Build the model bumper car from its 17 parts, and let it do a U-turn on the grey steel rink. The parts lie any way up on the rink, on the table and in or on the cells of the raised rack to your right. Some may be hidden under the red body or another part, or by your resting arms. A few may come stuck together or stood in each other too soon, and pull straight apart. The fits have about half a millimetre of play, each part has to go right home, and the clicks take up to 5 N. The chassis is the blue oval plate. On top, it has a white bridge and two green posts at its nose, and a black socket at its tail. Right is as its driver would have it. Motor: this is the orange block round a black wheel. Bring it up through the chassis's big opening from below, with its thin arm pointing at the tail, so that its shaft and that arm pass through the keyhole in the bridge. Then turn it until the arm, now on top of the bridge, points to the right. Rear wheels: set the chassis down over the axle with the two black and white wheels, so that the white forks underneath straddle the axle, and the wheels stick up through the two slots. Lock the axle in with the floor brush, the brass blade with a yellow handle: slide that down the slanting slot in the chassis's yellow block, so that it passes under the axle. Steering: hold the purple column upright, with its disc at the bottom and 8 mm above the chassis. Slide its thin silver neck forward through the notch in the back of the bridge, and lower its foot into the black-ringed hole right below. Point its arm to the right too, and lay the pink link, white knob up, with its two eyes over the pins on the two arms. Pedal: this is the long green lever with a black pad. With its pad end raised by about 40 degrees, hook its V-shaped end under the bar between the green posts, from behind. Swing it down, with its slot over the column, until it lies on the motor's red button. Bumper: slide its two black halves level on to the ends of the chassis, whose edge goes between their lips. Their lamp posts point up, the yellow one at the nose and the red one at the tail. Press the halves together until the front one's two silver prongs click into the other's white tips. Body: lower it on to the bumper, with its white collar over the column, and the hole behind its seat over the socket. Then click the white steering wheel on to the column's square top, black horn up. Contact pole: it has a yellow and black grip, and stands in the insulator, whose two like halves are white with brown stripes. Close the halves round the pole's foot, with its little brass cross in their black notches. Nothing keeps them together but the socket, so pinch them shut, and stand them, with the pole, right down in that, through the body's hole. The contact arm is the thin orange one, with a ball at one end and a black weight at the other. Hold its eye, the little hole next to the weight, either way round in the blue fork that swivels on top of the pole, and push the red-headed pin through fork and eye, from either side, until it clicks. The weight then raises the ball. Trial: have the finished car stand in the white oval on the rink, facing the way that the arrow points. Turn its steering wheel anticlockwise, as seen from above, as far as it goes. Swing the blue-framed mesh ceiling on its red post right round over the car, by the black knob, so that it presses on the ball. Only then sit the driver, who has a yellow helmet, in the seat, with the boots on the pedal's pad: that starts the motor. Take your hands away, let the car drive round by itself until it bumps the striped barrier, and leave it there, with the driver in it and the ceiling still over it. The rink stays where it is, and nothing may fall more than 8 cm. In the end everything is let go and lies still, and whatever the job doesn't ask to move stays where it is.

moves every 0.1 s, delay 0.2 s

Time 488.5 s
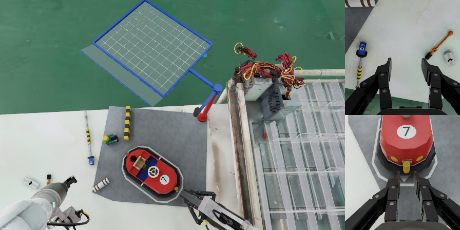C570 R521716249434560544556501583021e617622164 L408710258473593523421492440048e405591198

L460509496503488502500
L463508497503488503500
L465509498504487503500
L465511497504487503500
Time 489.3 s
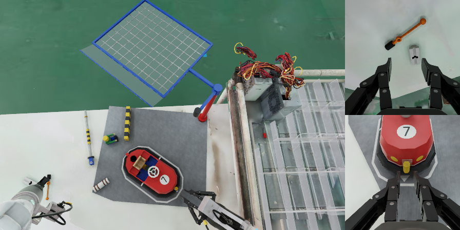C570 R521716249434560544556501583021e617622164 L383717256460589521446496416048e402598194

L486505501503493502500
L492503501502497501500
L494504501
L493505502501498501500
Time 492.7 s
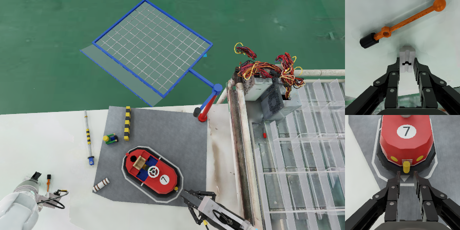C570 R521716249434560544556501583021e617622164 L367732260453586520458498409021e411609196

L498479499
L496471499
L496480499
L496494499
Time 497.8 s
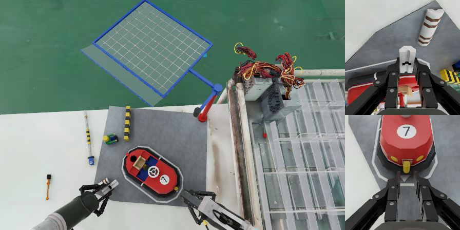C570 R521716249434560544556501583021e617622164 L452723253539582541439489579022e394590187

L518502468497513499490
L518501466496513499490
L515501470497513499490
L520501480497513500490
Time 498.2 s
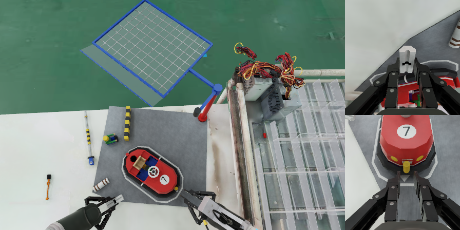C570 R521716249434560544556501583021e617622164 L458724239545584529454494589022e395587189

L522501487497513501490e526491530
L521499494498511501490e527491528
L512505498498504500490
L506511499
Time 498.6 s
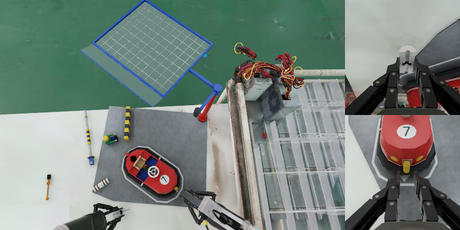C570 R521716249434560544556501583021e617622164 L465725232549585518470497595022e401586195

L503512498499502500490
L504508499
L503507500
L502508498
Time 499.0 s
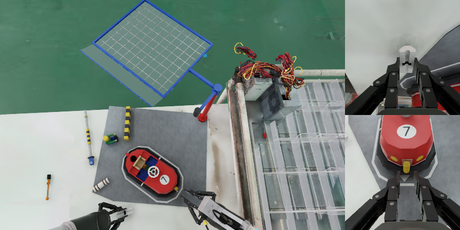C570 R521716249434560544556501583021e617622164 L466729232549586516473498596022e405588198

L502507499
L502507500
L503504500
L503501500
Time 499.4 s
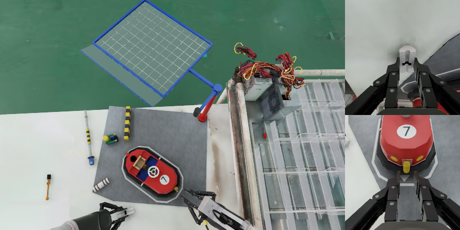C570 R521716249434560544556501583021e617622164 L466732232549586516473498596022e406590199

hold
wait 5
L500501499500500500514
L500501499500500500514
L499500499500500500512
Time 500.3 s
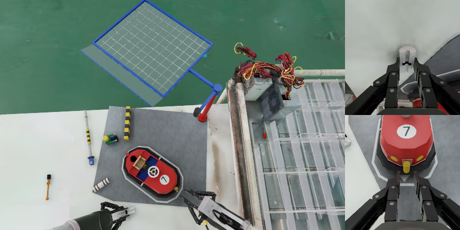C570 R521716249434560544556501583021e617622164 L467732232549586516473498596022e406591199

hold
hold
hold
hold
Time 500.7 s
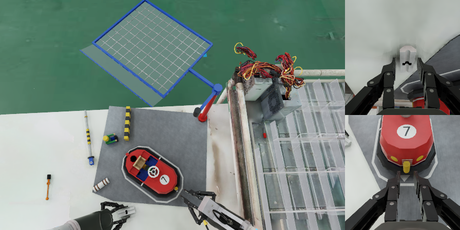C570 R521716249434560544556501583021e617622165 L467732232549585516473498596034e406591199

R492488496500497500513 L497496499
R483476493500493501513 L495492498
R480468494501491501510 L494489500
R476477490500492502525 L492486499
R470485486501492502523 L491483498
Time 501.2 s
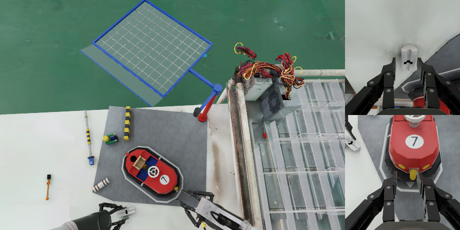C570 R516709247430560539550502586034e617619167 L466730231549586516473498596034e404589198

R465488483500491503516 L490482498
R474490489500494502500 L493488500
R475494491500495502523 L493492507499495501500
R470497488500494501522 L493492512498491502500
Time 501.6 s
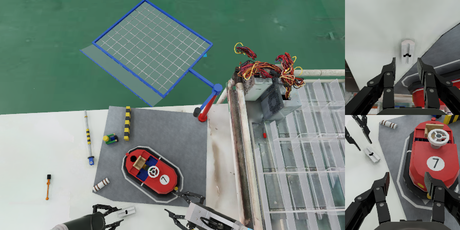C570 R505704242425557532541503591056e616617172 L462724230549586516473498596034e402583197

R463497484500493502516 L492490518499489503500
R475497490501495502500 L496493512500493502500
R476502490501496501521 L494495513499493502500
R471506488501496500520 L490495518498490502500
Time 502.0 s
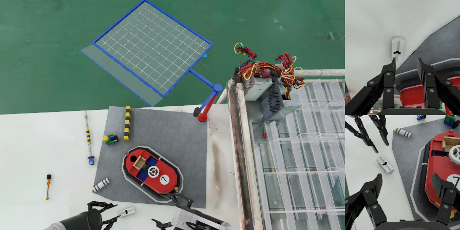C570 R494703237421556527534503594079e612619176 L459721235544587520462499592034e403578198

R463507484501494500514 L489492524498489502500
R475503491501496500500 L492495516499492501500
R481512493502497500500 L491495519500492502500
R481523493503496499500 L488496522500489503500
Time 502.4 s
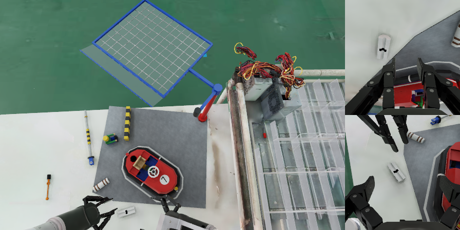C570 R483706233420556522529503596098e606623179 L455719241539589523449500586034e406575200

R476527489502496499500 L488494527500488503500
R484513493 L486495528500487503500
R493503498 L482495533501486504500
R499499502 L486496527502489503500
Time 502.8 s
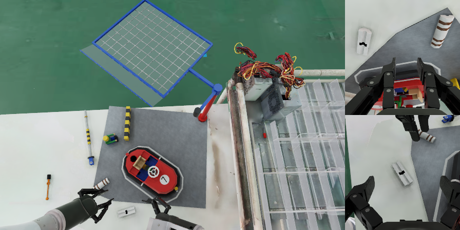C570 R477714230420556521525499597098e601627180 L450718250531591528435499576034e409572202

R498499500 L487496527503489503500
R498499500 L484497530503486503500
R498499500 L488498524502489503500
R498499499 L488498525503489502500
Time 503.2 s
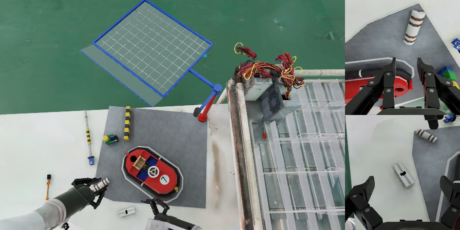C570 R477714230420556521525499597098e600628180 L443717261521591536422493563034e412571204

R498499499 L485498531504486503500
L486498525504488502500
L488499525503489501500
L483501529503486501500e514508508
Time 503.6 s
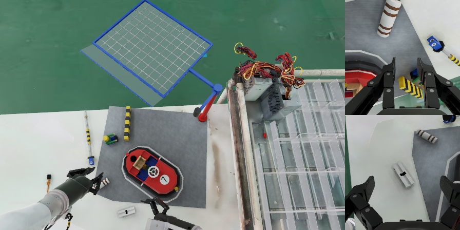C570 R477714230420556521525499597098e600628180 L438716272511590543414488549034e415573206

L486500527503489502500
L488502526504489501500
L484503530505486501500
L488502523503489501500
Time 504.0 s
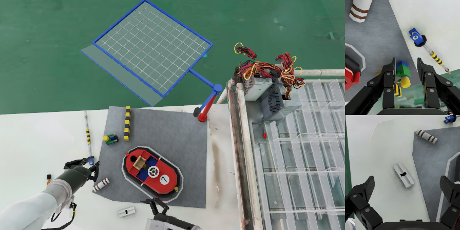C570 R476714230420556521525499597098e600628180 L432717282502588547407485532034e419576208

L490502523504488500500
L488503526505486500500
L490504518504490500500
L495504515504491500500e503518500
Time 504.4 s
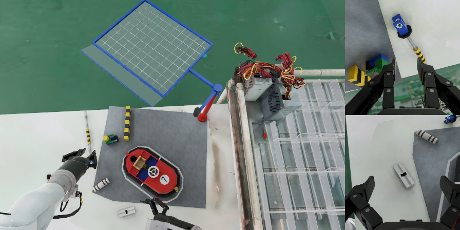C570 R476714230420556521525499597098e600628180 L425719292492585552402482513034e423582210

L493505515505490500500
L492505514504490500500
L496503511503493500500
L499503509502496500500
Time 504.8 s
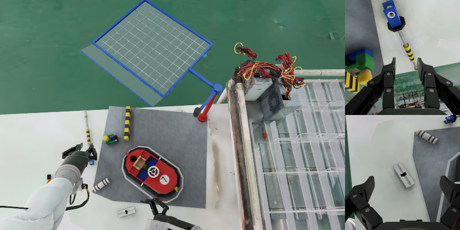C570 R476714230420556521525499597098e600628180 L422721297485582555402482499034e425589210

L499505507501498500500
L499505506e500512497
L501505506501498499500e499513497
L498505505501497499500
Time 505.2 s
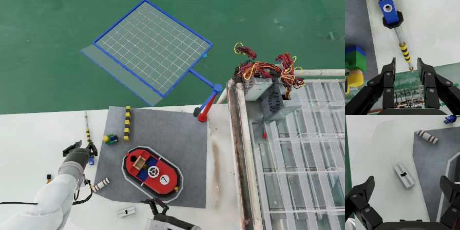C570 R476714230420556521525499597098e600628180 L422722300483581556402482496034e428593211

L496504506501498500500
L501503504
L502501502
L502500502
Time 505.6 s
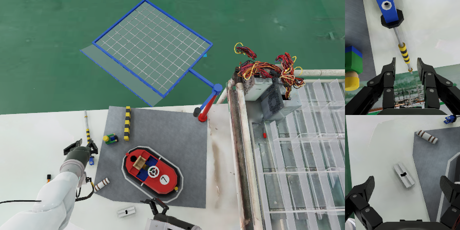C570 R476714230420556521525499597098e600628180 L420724302481581556402482493034e429597210

L502499502
L502499501
L502499501
hold
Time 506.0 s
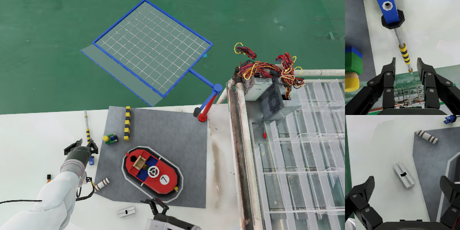C570 R476714230420556521525499597098e600628180 L420724302481581556402482493034e429598210

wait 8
L498506506501499499492
L495512512501499498492
L496516510500499498494
L497515509501498498500
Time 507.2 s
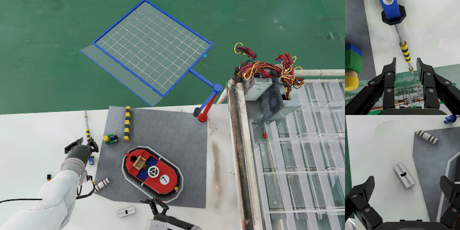C570 R476714230420556521525499597098e600628180 L419726305482580557402483493028e430601209

L501511506501498498500
L500507502
L500504502
L498505501
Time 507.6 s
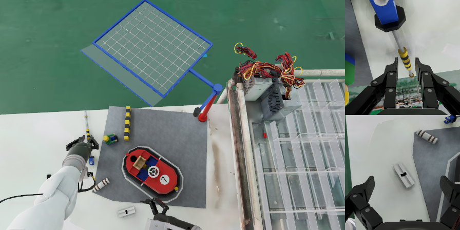C570 R476714230420556521525499597098e600628180 L419730308483580557402484492027e434608208

L499504499500499499473
L500502499500499499473
L499501499499500500484
L498501499499500500489
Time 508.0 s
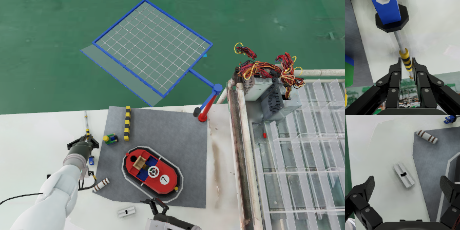C570 R476714230420556521525499597098e600628180 L419731308483580558402485492012e435611207

L499501499500499500489
L500502499500499500489
L501496499
L500490499
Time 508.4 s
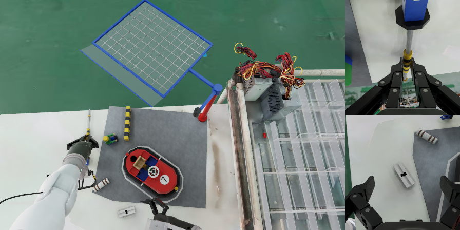C570 R476714230420556521525499597098e600628180 L419731308482580557402484491012e435609207

L496479500
L494472501e479471504
L495481502500502502490e484483500
L494494500
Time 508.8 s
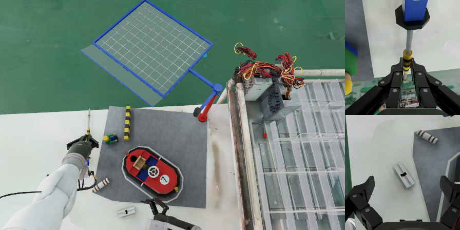C570 R476714230420556521525499597098e600628180 L420724308483581557401486491012e432604209

L497502497
L498501498
L497501499
L497501499
